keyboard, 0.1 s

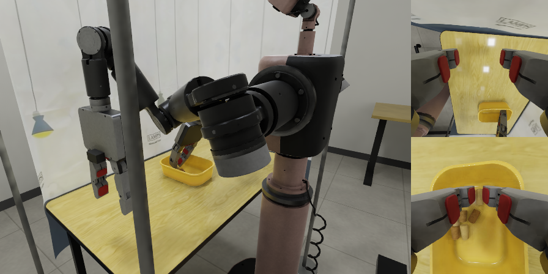R -145 534 1064, -41 89 18, 61 12 78, 24. L -254 400 574, -1 100 2, -80 -2 60, 104. Camera 561, 0 34 94, 100 0 0

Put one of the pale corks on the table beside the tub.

R> d1 f1 w4 z4 L> z2
